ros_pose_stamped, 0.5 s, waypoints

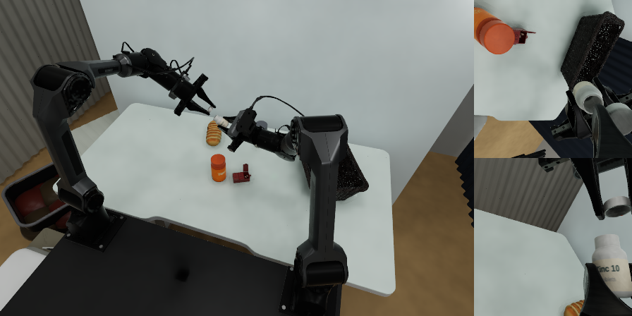R 378 52 262, 30 95 -12, 88 -23 42, 27. L 380 102 310, 24 -69 -68, 56 -48 68, 22. Camera -296 -210 846, 67 22 -72, 31 -95 1
right_pose: {position: {x: 0.3776, y: 0.0515, z: 0.2618}, orientation: {x: -0.492, y: -0.562, z: -0.609, w: 0.266}}
right_gripper: {position: 0.0267}
left_pose: {position: {x: 0.3798, y: 0.1020, z: 0.3096}, orientation: {x: 0.860, y: 0.319, z: -0.007, w: 0.397}}
left_gripper: {position: 0.0221}

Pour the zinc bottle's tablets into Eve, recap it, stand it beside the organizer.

right_pose: {position: {x: 0.3821, y: 0.0512, z: 0.2660}, orientation: {x: -0.489, y: -0.561, z: -0.614, w: 0.262}}
right_gripper: {position: 0.0000}
left_pose: {position: {x: 0.3796, y: 0.0998, z: 0.3001}, orientation: {x: 0.859, y: 0.327, z: -0.014, w: 0.394}}
left_gripper: {position: 0.0000}
